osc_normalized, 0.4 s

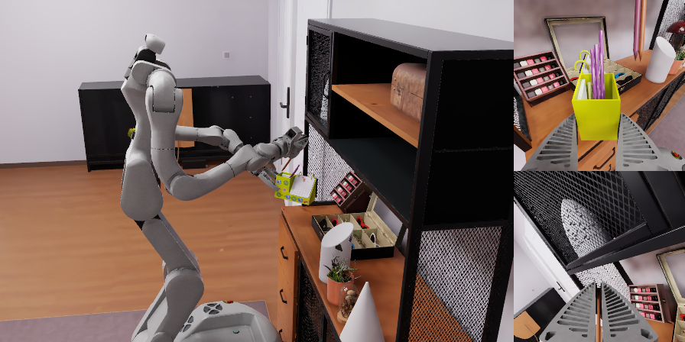R 453 75 439, 72 70 -5, 57 -62 -55, 6. L 392 221 178, 61 -58 -54, -68 -73 0, 73. Base. Camera -207 -1864 1039, 21 91 -34, 97 -23 0

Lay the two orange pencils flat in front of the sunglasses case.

[-0.019, -0.141, -0.049, -0.001, 0.100, -0.050, 1.00, 0.069, 0.067, -0.051, -0.006, -0.009, 0.085, 0.45, 0.000, 0.000, 0.000]
